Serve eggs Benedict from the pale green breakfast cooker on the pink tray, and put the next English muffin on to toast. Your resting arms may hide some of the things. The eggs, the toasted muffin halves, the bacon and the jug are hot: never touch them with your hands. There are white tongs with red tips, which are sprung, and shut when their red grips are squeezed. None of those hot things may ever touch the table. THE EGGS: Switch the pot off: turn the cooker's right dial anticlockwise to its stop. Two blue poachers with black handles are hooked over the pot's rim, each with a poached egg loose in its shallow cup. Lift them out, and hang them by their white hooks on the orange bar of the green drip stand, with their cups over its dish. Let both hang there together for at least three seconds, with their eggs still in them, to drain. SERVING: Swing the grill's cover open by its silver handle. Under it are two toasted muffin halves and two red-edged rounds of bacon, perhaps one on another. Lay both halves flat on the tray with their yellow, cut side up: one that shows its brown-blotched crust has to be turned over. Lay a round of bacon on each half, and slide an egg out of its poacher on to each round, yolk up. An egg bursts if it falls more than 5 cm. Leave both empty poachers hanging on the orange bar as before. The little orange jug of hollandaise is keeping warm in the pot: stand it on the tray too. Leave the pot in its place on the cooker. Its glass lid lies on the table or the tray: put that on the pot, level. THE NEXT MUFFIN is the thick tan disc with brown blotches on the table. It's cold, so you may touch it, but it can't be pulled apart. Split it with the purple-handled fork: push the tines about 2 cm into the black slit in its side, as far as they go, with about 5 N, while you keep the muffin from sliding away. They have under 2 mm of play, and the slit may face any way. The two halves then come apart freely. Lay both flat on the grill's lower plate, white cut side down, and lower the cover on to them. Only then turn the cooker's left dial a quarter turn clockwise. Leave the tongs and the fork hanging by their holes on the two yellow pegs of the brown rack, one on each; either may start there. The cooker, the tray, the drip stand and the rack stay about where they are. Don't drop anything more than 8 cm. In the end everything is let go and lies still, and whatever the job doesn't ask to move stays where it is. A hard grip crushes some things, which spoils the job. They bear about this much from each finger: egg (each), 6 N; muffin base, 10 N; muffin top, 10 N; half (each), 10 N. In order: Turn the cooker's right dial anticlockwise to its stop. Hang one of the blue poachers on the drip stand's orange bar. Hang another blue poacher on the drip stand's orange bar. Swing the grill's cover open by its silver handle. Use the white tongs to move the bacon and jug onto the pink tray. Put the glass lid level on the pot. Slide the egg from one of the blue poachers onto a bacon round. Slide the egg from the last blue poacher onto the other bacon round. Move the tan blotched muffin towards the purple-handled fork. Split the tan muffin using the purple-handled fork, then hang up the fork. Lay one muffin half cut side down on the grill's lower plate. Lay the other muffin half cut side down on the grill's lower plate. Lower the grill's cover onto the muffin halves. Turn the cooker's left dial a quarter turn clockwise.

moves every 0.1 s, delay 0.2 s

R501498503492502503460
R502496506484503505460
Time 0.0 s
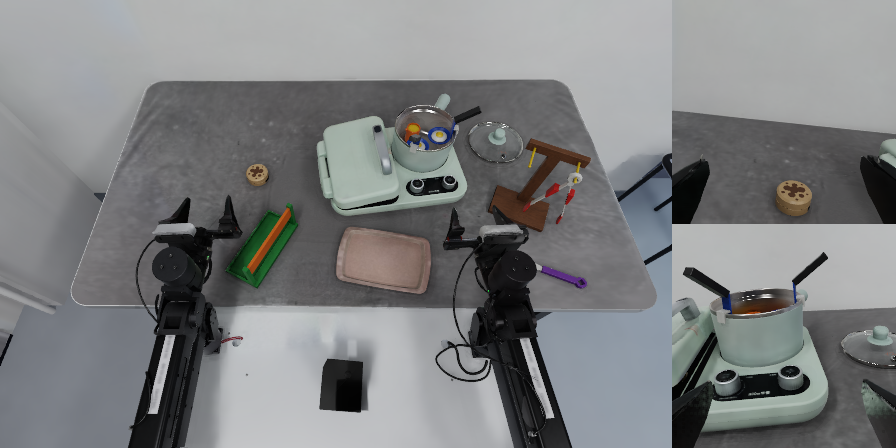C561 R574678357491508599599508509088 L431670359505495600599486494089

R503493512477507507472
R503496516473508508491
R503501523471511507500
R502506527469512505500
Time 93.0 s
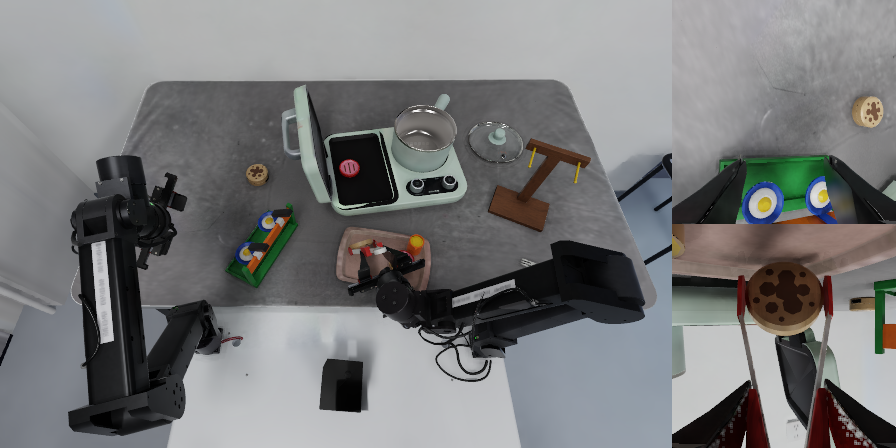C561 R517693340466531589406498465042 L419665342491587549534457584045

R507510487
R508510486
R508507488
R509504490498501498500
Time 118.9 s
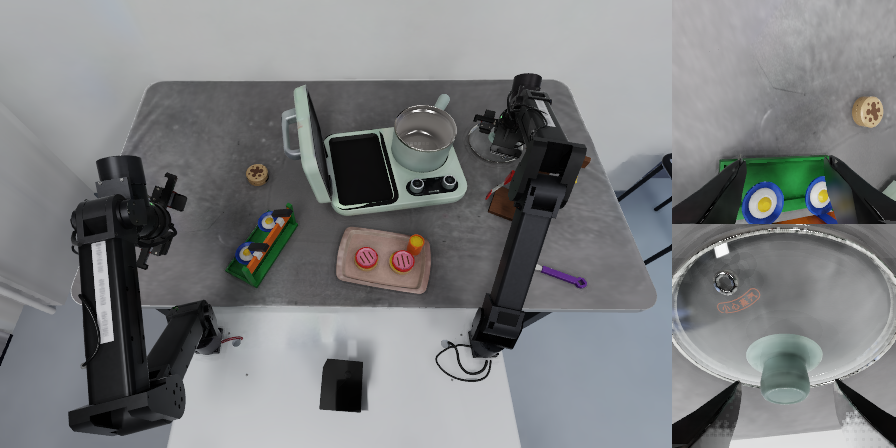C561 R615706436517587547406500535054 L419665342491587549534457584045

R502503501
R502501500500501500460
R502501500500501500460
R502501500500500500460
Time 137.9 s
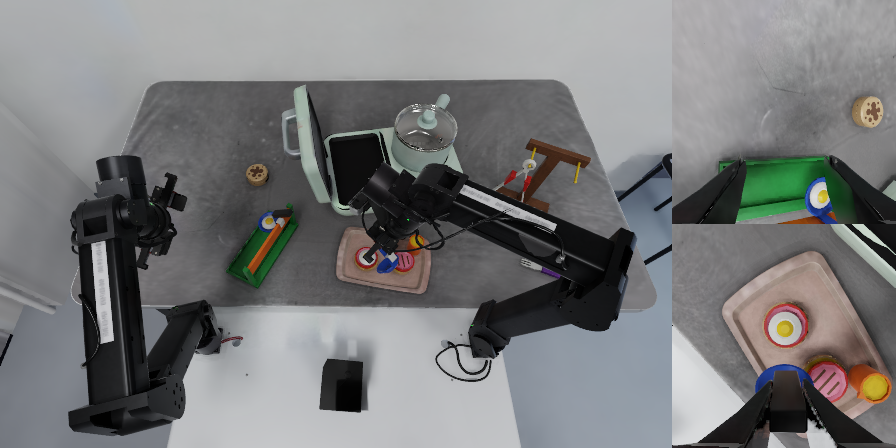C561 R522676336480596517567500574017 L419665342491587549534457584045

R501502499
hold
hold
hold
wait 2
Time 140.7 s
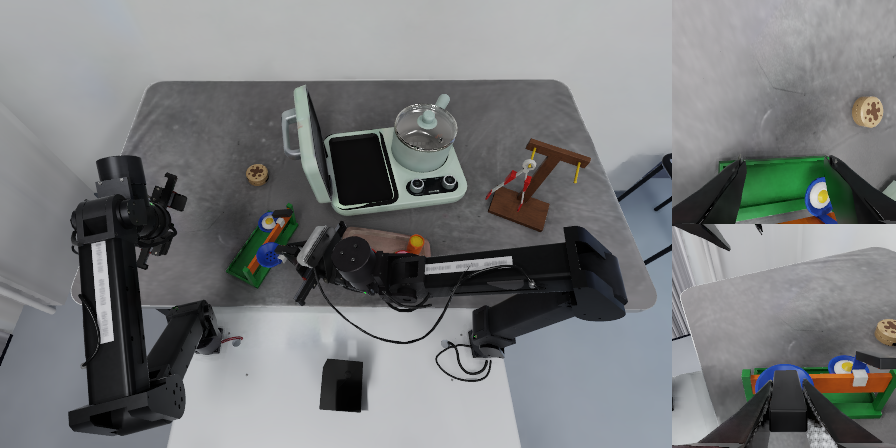C561 R474667327418536544547501588017 L419665342491587549534457584045

hold
hold
hold
R489501505
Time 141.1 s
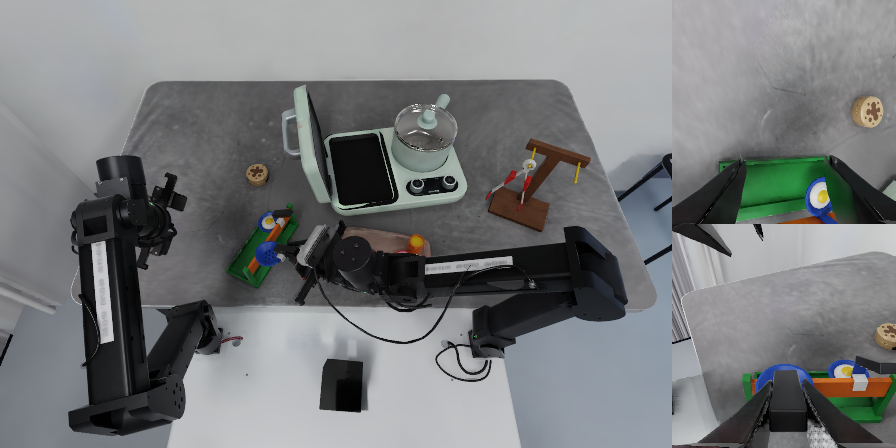C561 R473667327417535544547501588017 L419665342491587549534457584045

R478502511
R470503515
R468502516
R470504515
R473506514501499500490
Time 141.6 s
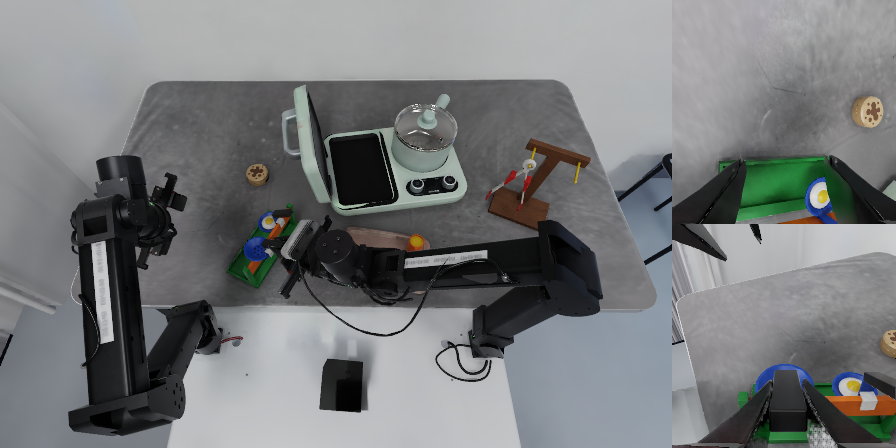C561 R465668331417535544547501588017 L419665342491587549534457584045

R481511509
R488516505
R496519501
R501520500
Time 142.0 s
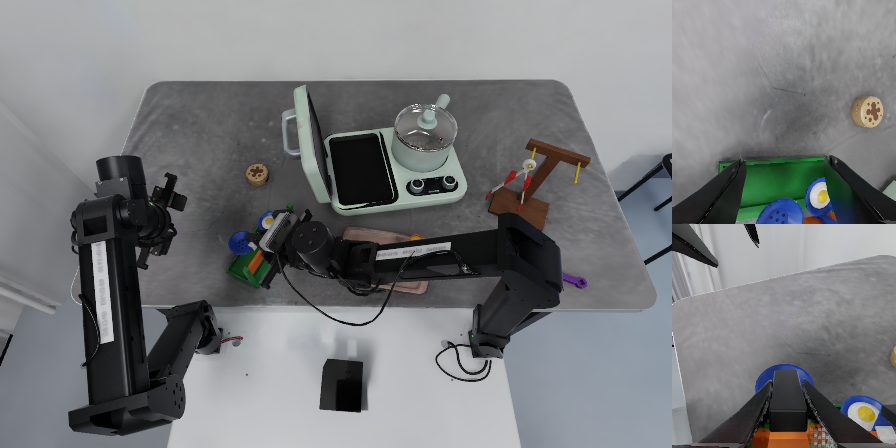C561 R456671336417535543546500589017 L419665342491587549534457584045

R503518500
R503516499
R502514500
R501514500
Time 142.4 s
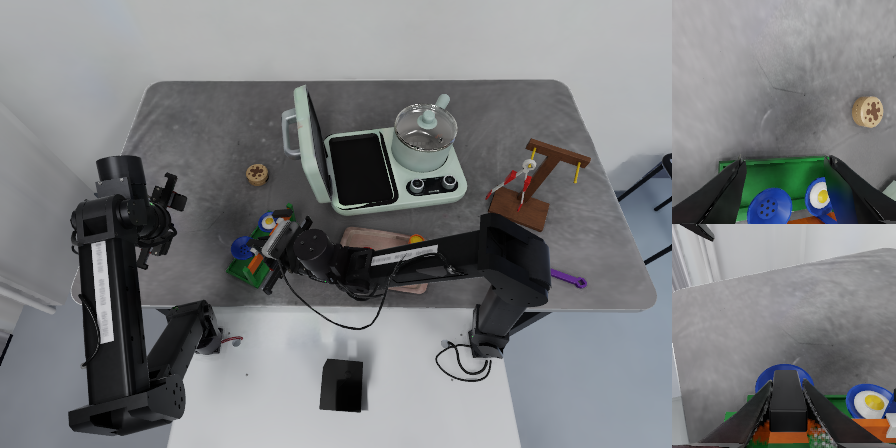C561 R457678336417535543546500589017 L419665342491587549534457584045

R499513501
R499513501
R500511501
R501510500
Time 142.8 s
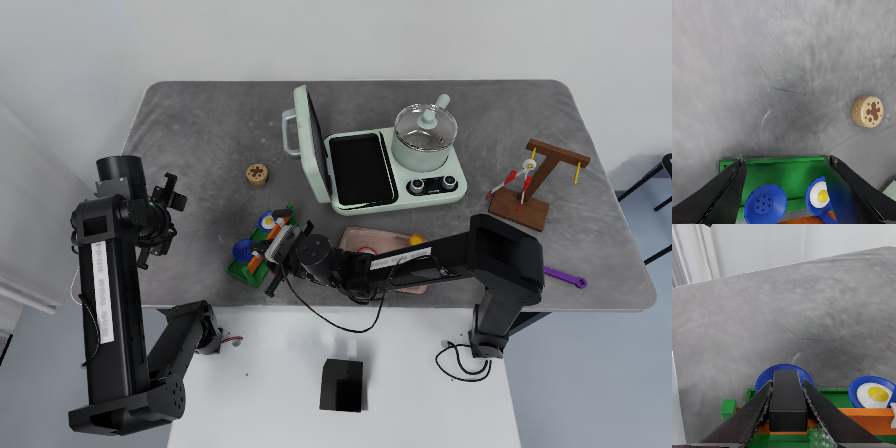C561 R457681336416533544546501589017 L419665342491587549534457584045

R501504500499501499523
R500504500499501499524
R501504501500501499519
R501504501
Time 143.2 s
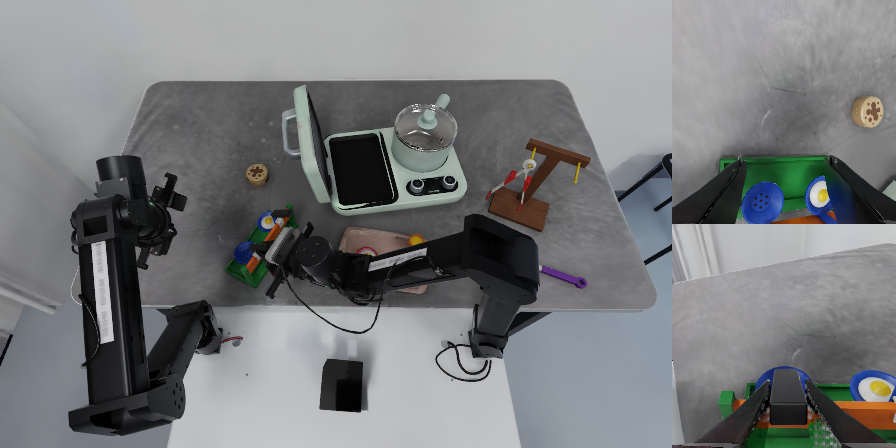C561 R457683336417534543546500589036 L419665342491587549534457584045

R501504500
R501503500
R501503500
R501502500
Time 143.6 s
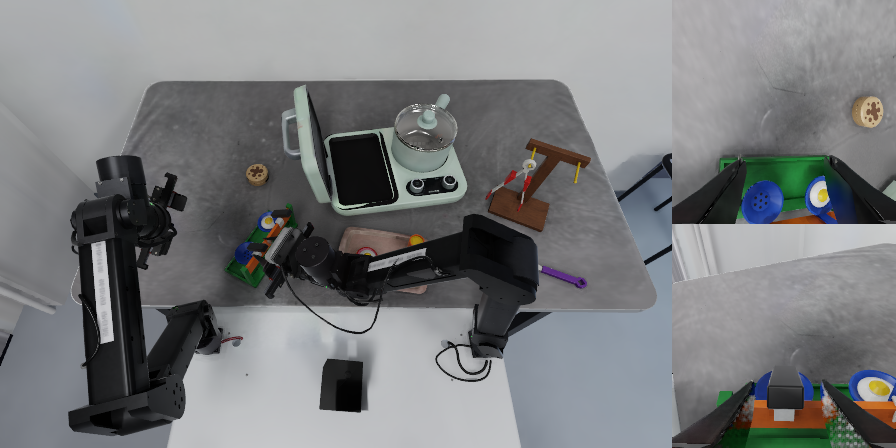C561 R457683336417534544547500588039 L419665342491587549534457584045

hold
hold
hold
R506496497
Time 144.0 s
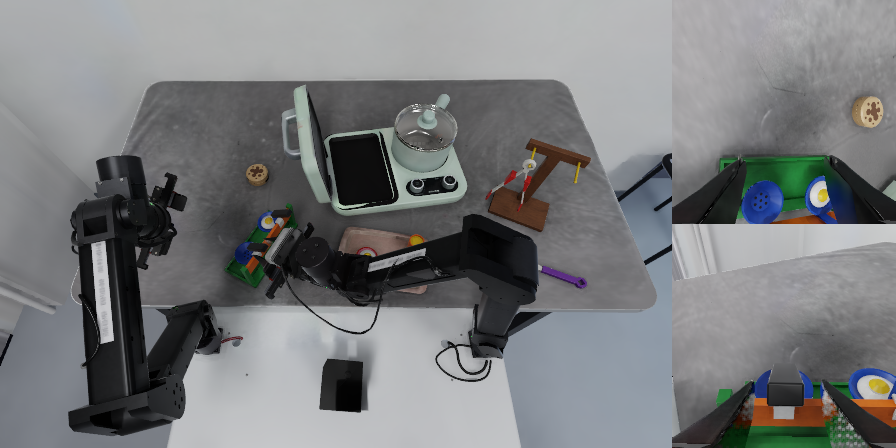C561 R457684336417534544547500588039 L419665342491587549534457584045

R512491494
R515487492499500500500
R515486492
R516490496504497496500
R517492499510494492500
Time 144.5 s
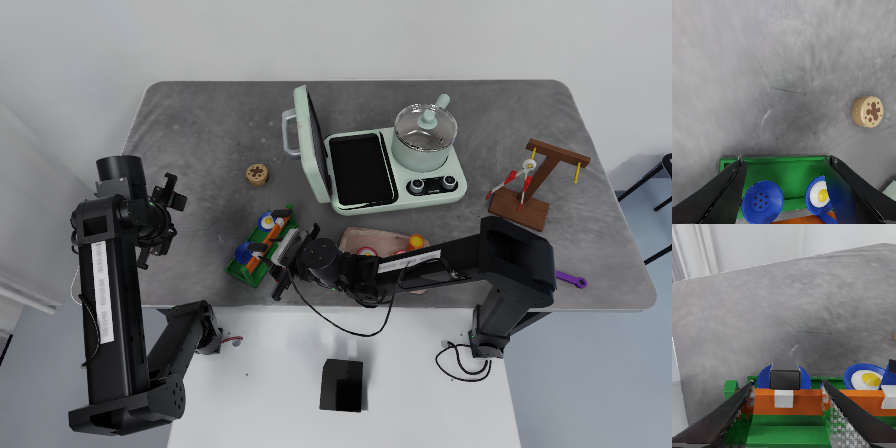C561 R461680333417535544547500588039 L419665342491587549534457584045

R518492503517490488500
R519492504521488487500
R517494508524486486500
R515496510525484485500
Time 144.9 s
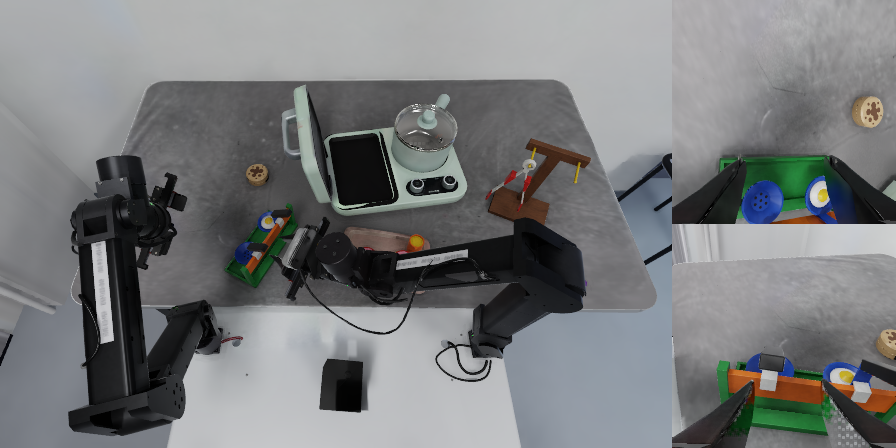C561 R468677334418537543539484590039 L419665342491587549534457584045

R511497511523483484500
R508496511522483483500
R505495511521483482500
R504495512521483481500
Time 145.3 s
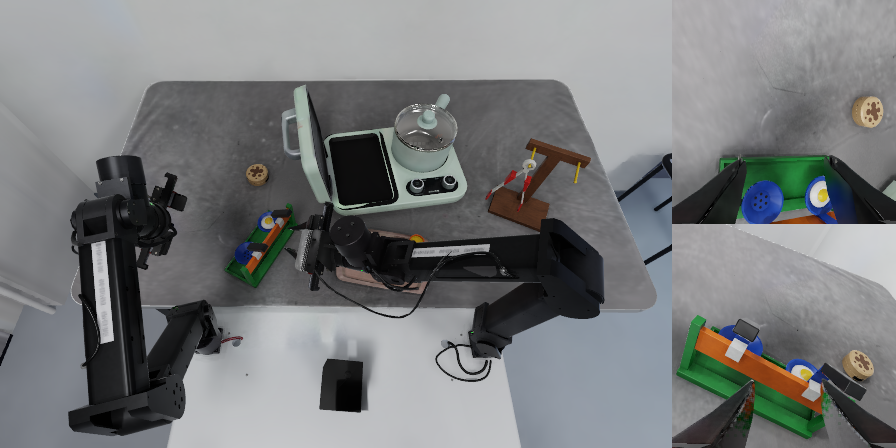C561 R474676339418543538513449585039 L419665342491587549534457584045

R502497512521484480500
R501499511520484480500
R499499511520484481500
R499498513521484481500
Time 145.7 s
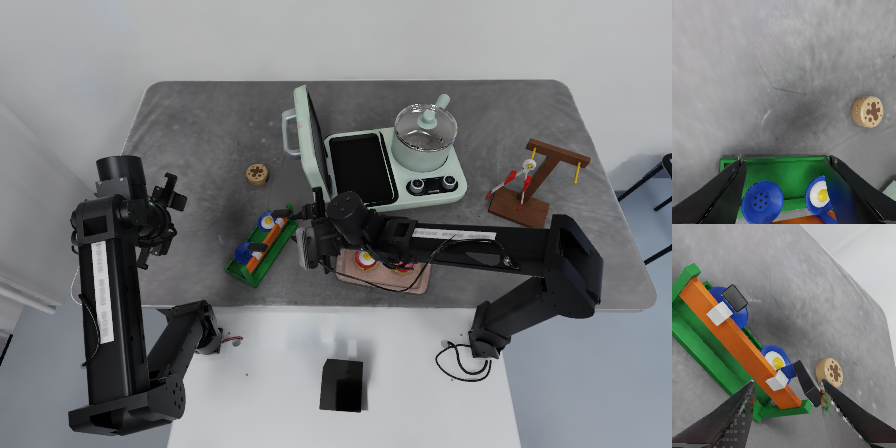C561 R475674344423552536487432572039 L419665342491587549534457584045

R498499514520484483500
R498500516519485483500
R498501516516486486500
R499502515514487488500
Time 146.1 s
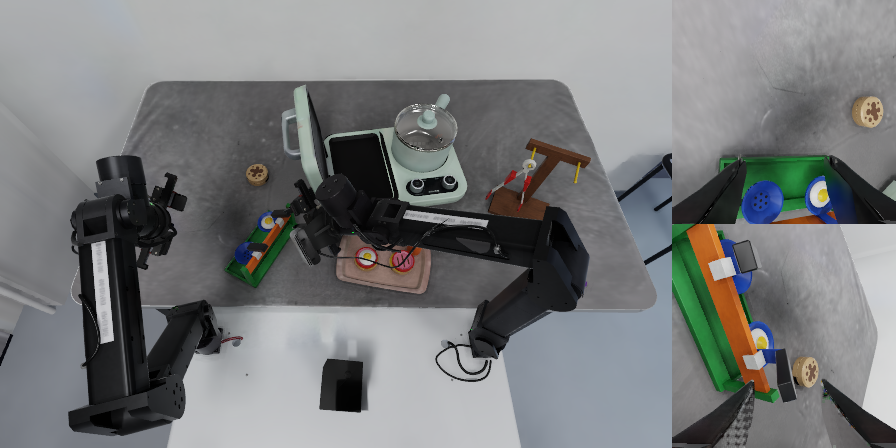C561 R474673350430562536455423546039 L419665342491587549534457584045

R500501508508492493500
R499500501503495497500
R498498498
R498498498
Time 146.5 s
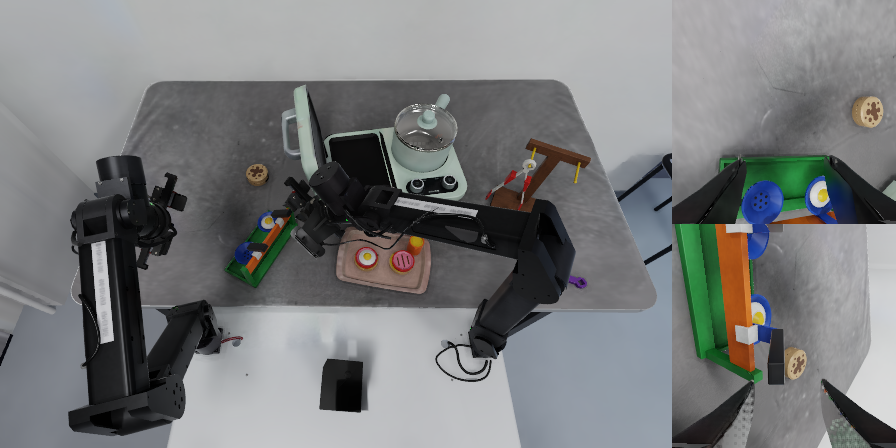C561 R474674355434565537443424531039 L419665342491587549534457584045

R499498498
R499498498
R499499499
hold
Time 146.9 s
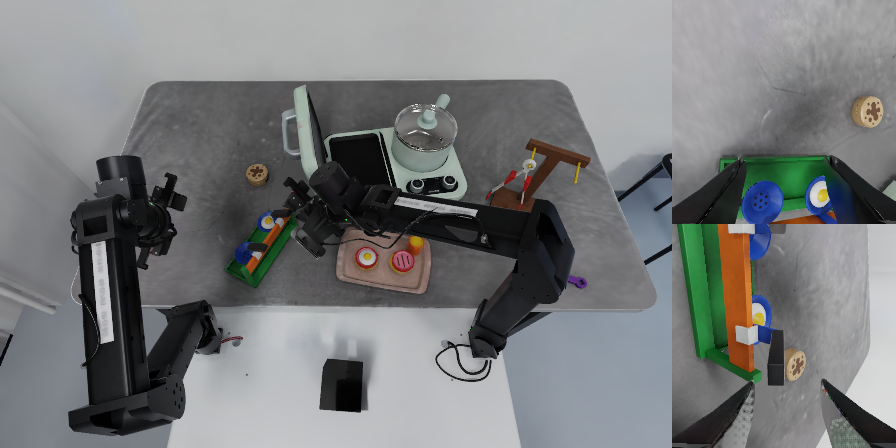C561 R474674354433565536442424530039 L419665342491587549534457584045

hold
hold
R495508503
R489516505500501500500
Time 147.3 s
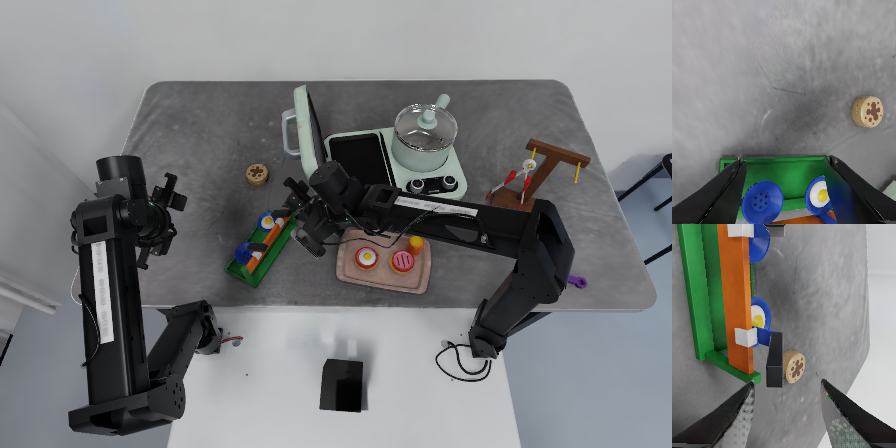C561 R474674354433565536442424531039 L419665342491587549534457584045

R486519507
R487517507
R488512506
R489509506
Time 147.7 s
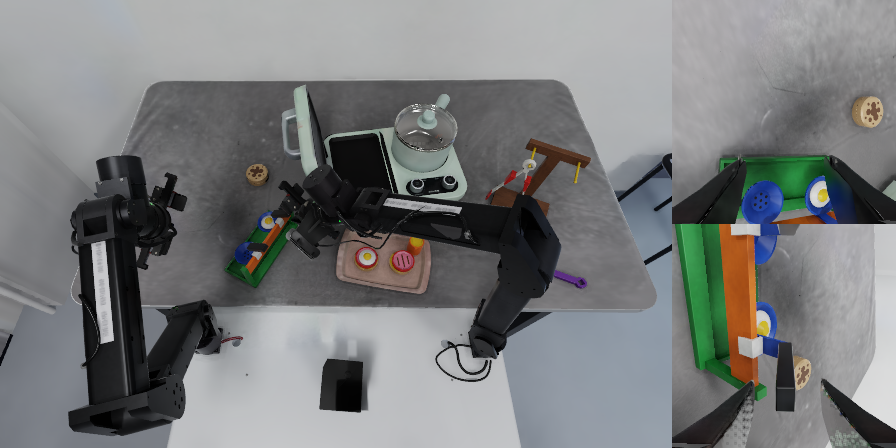C561 R470681356434566535442425531039 L419665342491587549534457584045

R493503504
R497501502
R499499501500501501461
R499499501500501501461
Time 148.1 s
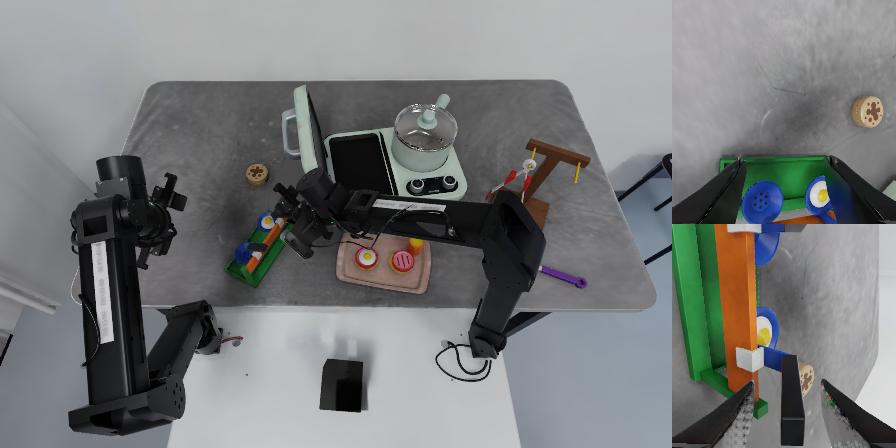C561 R467683357433566535442425531039 L419665342491587549534457584045

R499500501499501501475
R499500500499501501489
R499500500500501501489
R500500500500501500489
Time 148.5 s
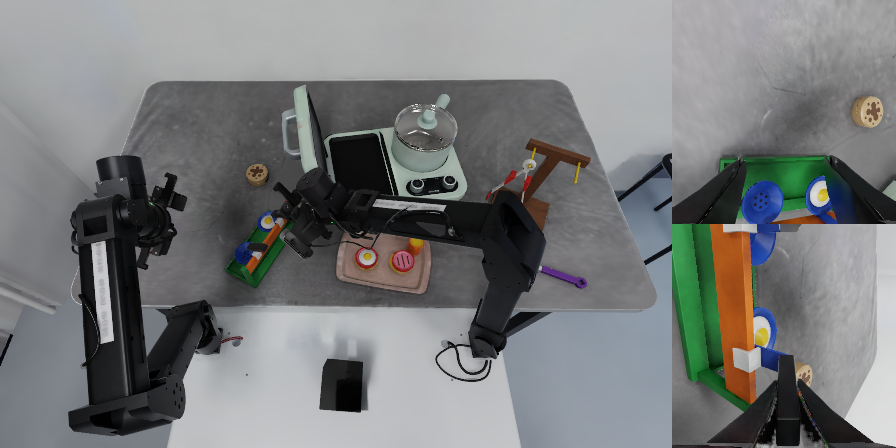C561 R467683357433565536443424531011 L419665342491587549534457584045

R499494501
R499487501
R498480502
R496474503
